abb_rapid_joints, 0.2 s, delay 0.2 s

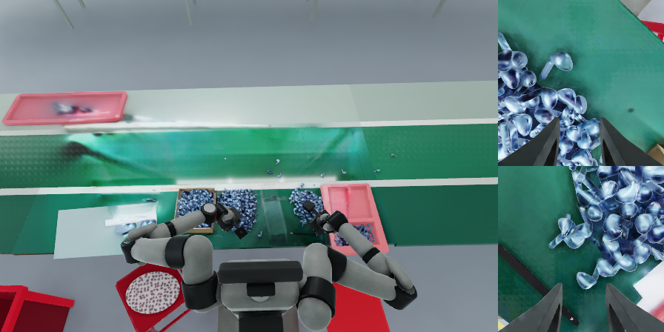R joints 30 77 15 -143 41 60 -18, 314 -269 42, 24 21 -95, 64 -77 -1, 33. L joints -34 56 -67 -117 -41 1 -68, 318 108 43, -7 -7 -100, -60 80 -1, 30. Camera -118 13 1260, 53 0 -85, -3 -100 -2
T_ROB_R: MoveAbsJ [29.7,77.2,14.5,-142.6,40.7,59.6,-18.1], vmax, fine, tool0;
T_ROB_R: g_MoveTo 33.1;
T_ROB_L: MoveAbsJ [-33.5,56.1,-66.6,-117.3,-41.5,0.9,-67.8], vmax, fine, tool0;
T_ROB_L: g_MoveTo 29.9;

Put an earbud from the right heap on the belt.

T_ROB_R: MoveAbsJ [27.7,75.8,8.5,-139.5,36.4,57.1,-17.6], vmax, fine, tool0;
T_ROB_R: g_MoveTo 32.3;
T_ROB_L: MoveAbsJ [-31.9,53.9,-66.8,-114.2,-43.2,0.9,-66.6], vmax, fine, tool0;
T_ROB_L: g_MoveTo 29.3;
